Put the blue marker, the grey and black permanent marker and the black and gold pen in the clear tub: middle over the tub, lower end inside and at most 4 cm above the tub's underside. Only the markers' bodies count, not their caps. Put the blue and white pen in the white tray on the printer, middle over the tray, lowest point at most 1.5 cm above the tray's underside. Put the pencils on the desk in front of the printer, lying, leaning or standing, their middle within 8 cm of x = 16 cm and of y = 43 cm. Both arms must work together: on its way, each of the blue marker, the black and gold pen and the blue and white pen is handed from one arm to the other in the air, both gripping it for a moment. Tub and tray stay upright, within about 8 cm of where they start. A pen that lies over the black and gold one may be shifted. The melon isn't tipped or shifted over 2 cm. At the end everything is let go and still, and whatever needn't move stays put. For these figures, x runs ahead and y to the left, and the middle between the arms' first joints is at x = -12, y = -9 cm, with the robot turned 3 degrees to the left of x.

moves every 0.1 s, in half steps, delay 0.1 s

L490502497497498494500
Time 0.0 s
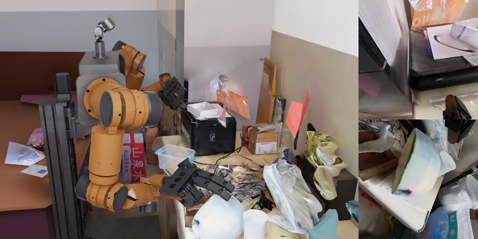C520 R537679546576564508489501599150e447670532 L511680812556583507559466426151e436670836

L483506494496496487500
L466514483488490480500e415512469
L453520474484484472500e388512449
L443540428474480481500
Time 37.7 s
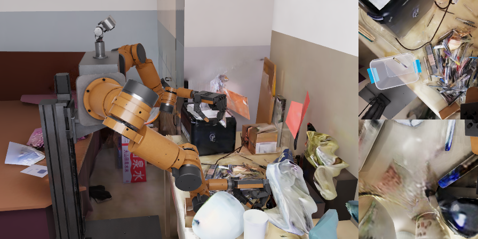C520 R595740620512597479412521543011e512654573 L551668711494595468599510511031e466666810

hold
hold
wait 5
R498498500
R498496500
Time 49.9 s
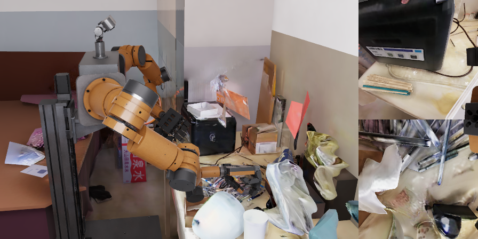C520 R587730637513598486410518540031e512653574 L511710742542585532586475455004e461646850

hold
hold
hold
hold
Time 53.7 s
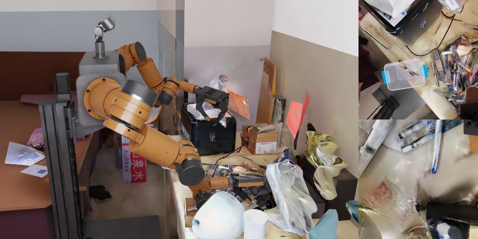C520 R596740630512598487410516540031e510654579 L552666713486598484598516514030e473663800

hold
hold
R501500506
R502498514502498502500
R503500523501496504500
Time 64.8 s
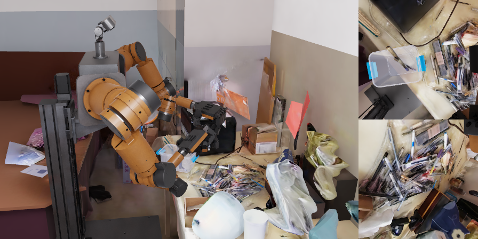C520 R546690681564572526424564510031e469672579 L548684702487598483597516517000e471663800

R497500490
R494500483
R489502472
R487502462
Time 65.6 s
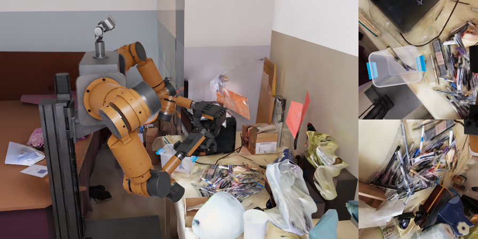C520 R542690670564572526424564510031e464676567 L548684702487598483597516517000e471663800

hold
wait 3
L497492508499502494500
L496482516496502487500
L491466535493502477500
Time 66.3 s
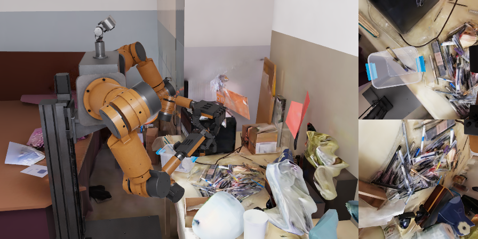C520 R542691670564572526424564510031e464676567 L548683703489598482598514516000e471663801

L485452551492504469500
L479444580490502468500
L476432604488502466500
R510504499497506504500 L478438624492500471500
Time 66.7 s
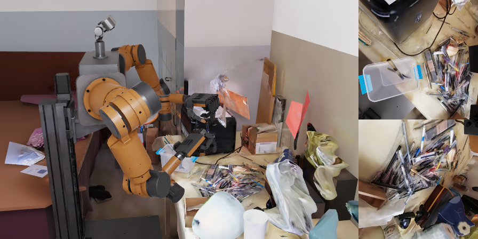C520 R542691670564572526424564510031e464676567 L544669717513595472599490514000e463662821

R520508499495510509500 L482446639493496475500
R531510498494512513500 L487450644497496475500
R537514497492514515500e504496517 L491458646501494480500
R538514499492516517500 L497472649502492484500
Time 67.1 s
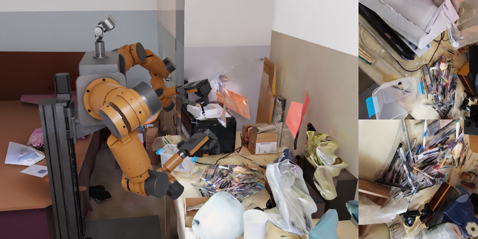C520 R548693669560578517420559514031e463675570 L540656747531588465595474518000e471633853

R536512501492516517500 L501482649504492486500
R538512499492516517500 L504498652507492491500
R538514499492516517500 L509508650507490495500
R531510498494512513500 L509520632508490501500
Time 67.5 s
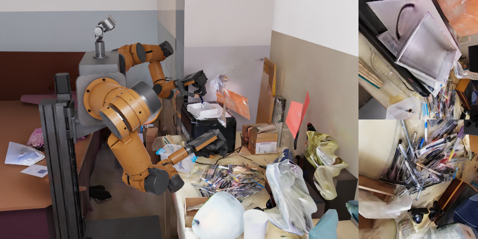C520 R555696669552585505416550519031e463673575 L540653775540586467591466522000e467610866

R524508499497510510500 L507530614509490505500
R514504500497506506500 L505532585509490511500
Re512502498 L500534559508490519500
Re513504494 L499528536504492519500
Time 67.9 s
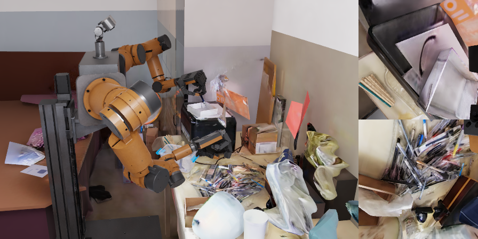C520 R561698669545589498414544524031e464671581 L542659802537590476591471528000e463596869

L497522520502496514500
L496518512502496514500
L497518508502496516500
L495516505500496516500
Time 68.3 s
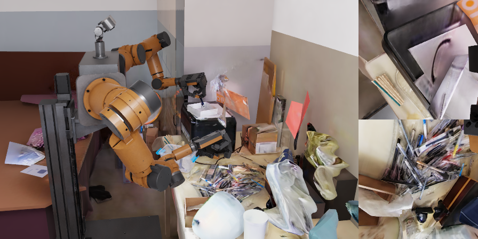C520 R561698669545589498414544524031e465672580 L541664806525594479593482532000e462591869

L496514503500496516500
L496512501502496514500
L496510499500496512500
Re511502495 L498506498499500506500
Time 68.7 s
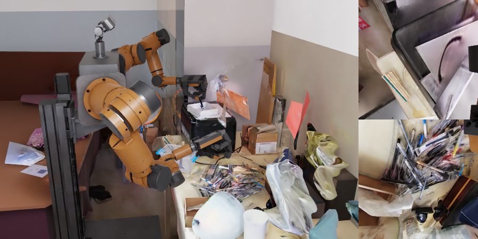C520 R561698669545589498414544524031e465672580 L540668807515597480594493535000e461587869

Re511502495
hold
hold
hold
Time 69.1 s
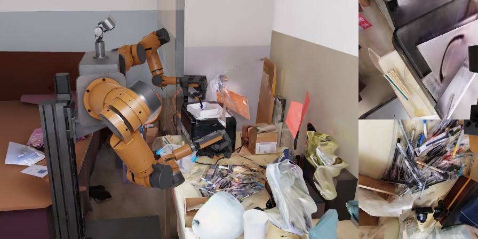C520 R561698669545589498414544524031e467672580 L540668807513597480594494534000e461587869

R504502501e504500503
R514510498500502500500e509496507
R529520494498504502500e518492514
R542526489496506503500e528490520
R550530486496508503500e535484527
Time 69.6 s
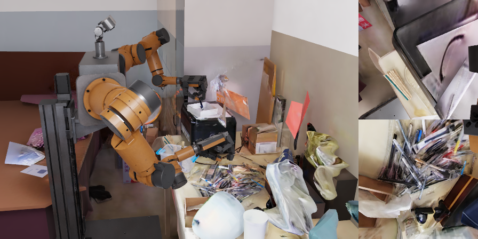C520 R564700668545589497414544525031e469671581 L540668807513597480594494534000e461587869

R554532485497510504500e540480531
R557532483497512504500e546474536
R557532483495510505500e547470538
R553530483495508505500e546466536
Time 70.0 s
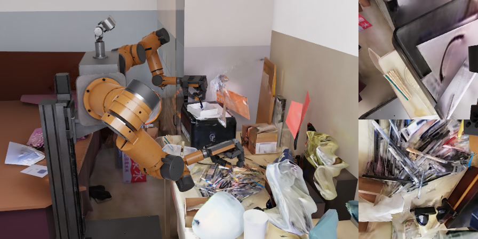C520 R577709664541591490414542531031e479666589 L540668807513597480594494534000e461587869

R547528482497510506500e545460538
R538524485499510508500e545458538
R530516490497506508500e540458533
R519514490497506508500e539456529
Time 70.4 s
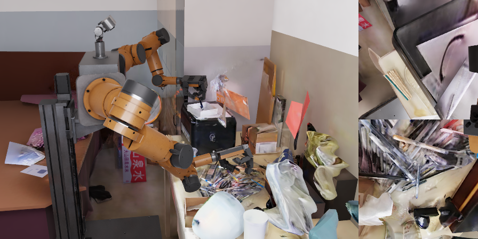C520 R586715660535593486415538536031e489657597 L540668807513597480594494534000e461587869

R513512492501506508500e533456528
R506508497501504508500e525462525
R500504498499502506500e523462523
R498502500499500506500e520468517
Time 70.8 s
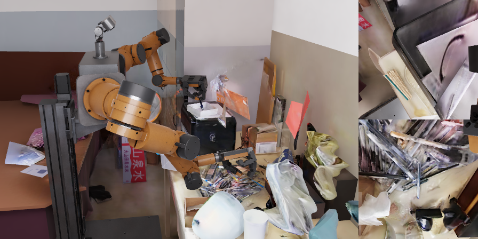C520 R589718658528595484414532539030e495649603 L540668807513597480594494534000e461587869

R498502502e513478512
Re501490508
Re502496502
hold
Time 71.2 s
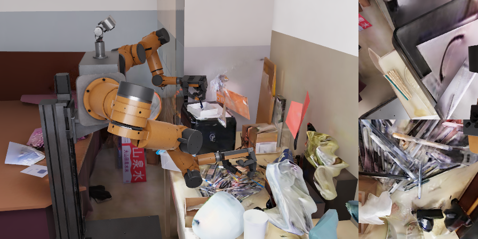C520 R588718658526595484413531539030e497644605 L540668807513597480594494534000e461587869

hold
hold
hold
L500500500500500500530
L500500500500500500530
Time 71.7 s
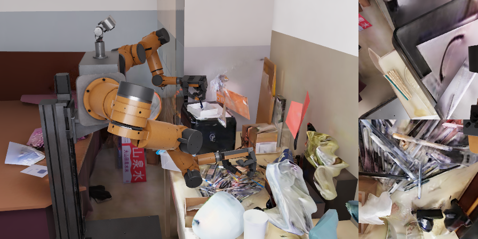C520 R588718659526595484413531539030e498644605 L540668807513597480594494534010e461587869

L500500500500500500512
hold
hold
hold
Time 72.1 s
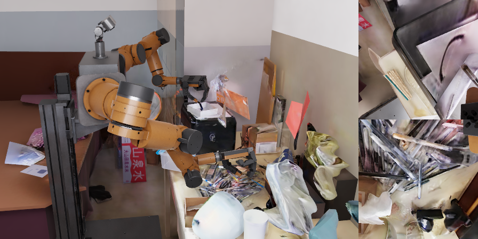C520 R588718659526595484413531539030e498644605 L540668807513597480594494534031e461587869

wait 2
L500496500501502494500
L502490500500504488500
R494506485501502504500 L503486496499506478500
R490512470501504508500 L503480492500510468500
R486522450500504514500e573466465 L503474462496510455500
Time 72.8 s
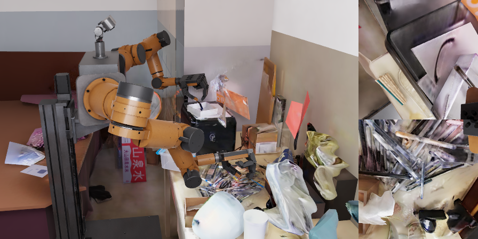C520 R587719656524596485413528540030e501641605 L541665806526594479593481530031e462593869

R480530435502504518500e589476435 L505468434493508447500
R484538425503508523500 L502480389487496462500
R487540430503508521500 L503488353485486478500
R501540446501504510500 L503496341482486496500
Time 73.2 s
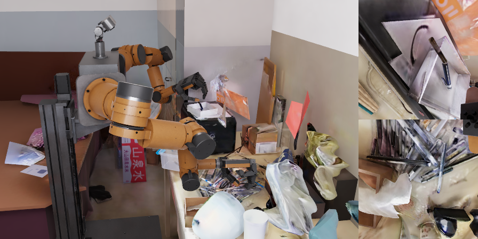C520 R583726643510598485411515543030e515636595 L542659788556580476582453532031e465619863

R509542461499502506500e503534458 L504504343483486510500
R512538473e495542459 L506508344483490520500
R513532481 L509512342482494528500
R505522493 L513514342487506537500
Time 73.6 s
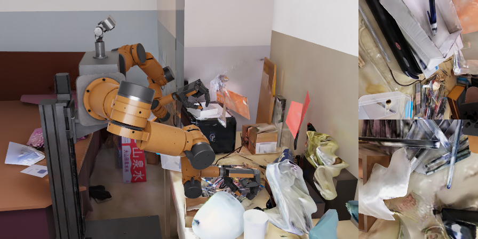C520 R585734635505599485411511544031e517641588 L544662753550582473582464545031e469648842

R500516498 L516516345492514543500e512552391
R500512500e484526484 L519512369501524542500e526518427
R500510500e484528480 L520512392504536543500
R499512496 L522506426508534533500
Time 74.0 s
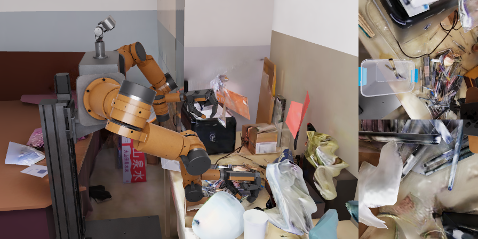C520 R586737635506599485411512544031e514646586 L547666725521592468593491536031e473657822

R498508500 L518500452507528521500
L512500471506520513500
L510498483505514509500
Re495508489 L505498493503506504500
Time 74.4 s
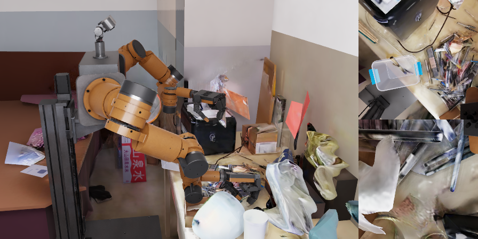C520 R586739635505599485411512545030e512648585 L551668712495596473599509513031e485647821

Re495508489
hold
hold
hold
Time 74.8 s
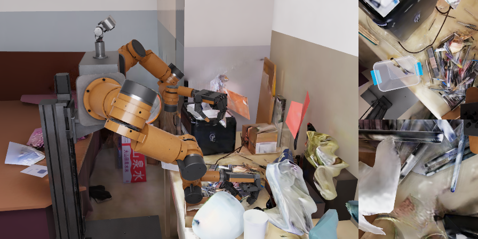C520 R585739635505599485411511545030e512649584 L551667712493596474599510512031e487646821

R506500503
R509500505
R515500508500496498500
R519500513
R523500513500496500500
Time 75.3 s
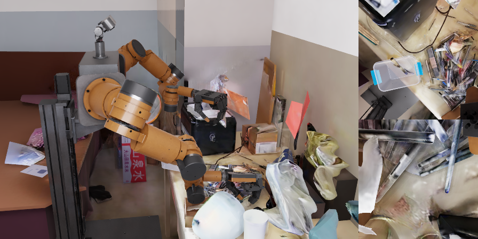C520 R588739636506599486411512543031e511650584 L551667712493596474599510512031e487646821

R524500513500494500500e489512494
R525498511500494500500e485516494
R523498511
R517500508500498500500
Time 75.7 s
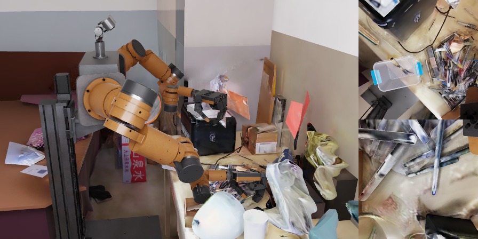C520 R594739639506599486409511540031e508652584 L551667712493596474599510512031e487646821

R509500507
R506498503
hold
hold
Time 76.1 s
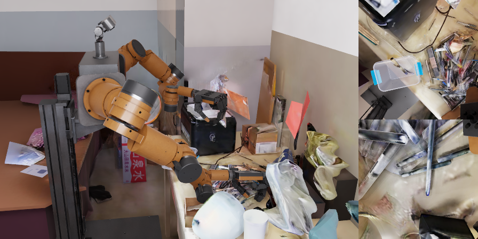C520 R595739640506599486409511539031e505654585 L551667712493596474599510512031e487646821

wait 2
R498494500
R498490498
R490492487
R481496477500502500500
